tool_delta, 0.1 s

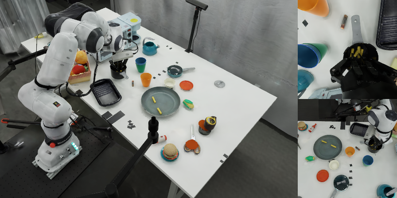R -206 1053 1260, 0 100 -1, -92 0 -40, 22. Camera 1110, 0 74 68, 100 0 0

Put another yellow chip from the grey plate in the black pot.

R518495457500500500512
